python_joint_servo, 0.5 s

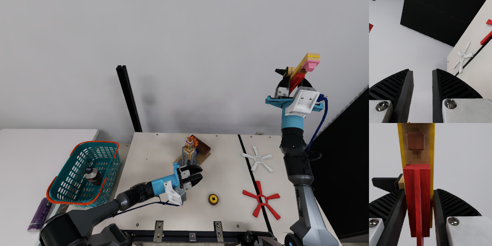R joints -5 71 -85 62 -14 -71, 395 -357 590, 88 -26 40, -31 -95 7, 31. L joints -39 74 -29 45 -50 35, 211 -44 250, 33 -94 1, -36 -14 -92, 22. Camera -87 36 853, 70 -2 -71, 1 -100 3
right.servo_j([-0.084, 1.240, -1.477, 1.079, -0.236, -1.233])
right.gripper.move(0.031)
left.servo_j([-0.682, 1.289, -0.499, 0.784, -0.875, 0.613])
left.gripper.move(0.022)

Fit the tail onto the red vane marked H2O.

right.servo_j([0.019, 1.255, -1.403, 0.920, -0.240, -1.361])
right.gripper.move(0.000)
left.gripper.move(0.021)
